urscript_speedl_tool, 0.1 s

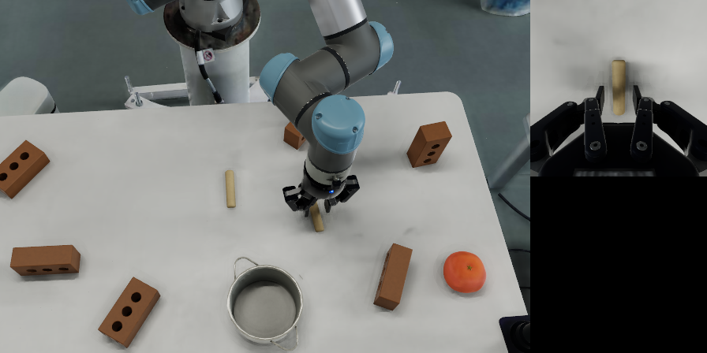R 117 950 432, 0 100 0, -98 0 -20, 41. Camera 973, 2 88 47, 100 -2 0

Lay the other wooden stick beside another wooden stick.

speedl(in_tool([0.000, 0.002, 0.011, 0.00, 0.00, 0.00]), a=5)
rq_move(138)
